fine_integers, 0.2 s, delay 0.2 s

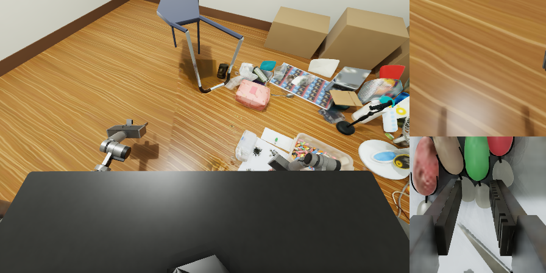R 311 -411 17, 1 -1 -100, -72 -69 0, 18. L 601 392 116, 76 0 -65, -1 -100 -1, 92. Base. Camera 144 -1 833, 46 -1 -89, 0 -100 1
31108,-41086,1675,28887,-12276,200,1839,60098,39211,11551,-28440,150,-13140,9200,0,0,0

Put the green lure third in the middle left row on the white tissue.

31878,-41818,1665,28883,-12283,236,1716,60097,39206,11561,-28440,141,-13128,9200,-1,-2,1
